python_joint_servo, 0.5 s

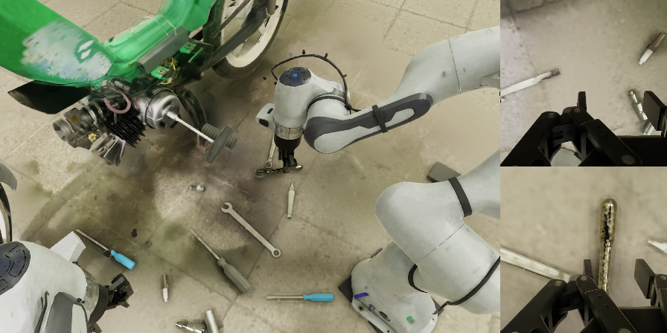R joints -92 54 80 -144 -71 123 -23, 420 -333 50, -3 1 -100, -90 43 3, 46. L joints -27 -41 18 -167 14 126 150, 298 244 196, 0 0 -100, 14 -99 0, 59. Camera 50 86 904, 42 -33 -85, -61 -79 0
right.servo_j([-1.614, 0.938, 1.405, -2.517, -1.236, 2.147, -0.409])
right.gripper.move(0.046)
left.servo_j([-0.464, -0.723, 0.316, -2.916, 0.245, 2.206, 2.612])
left.gripper.move(0.059)

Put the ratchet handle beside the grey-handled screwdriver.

right.servo_j([-1.557, 0.938, 1.323, -2.515, -1.320, 2.207, -0.339])
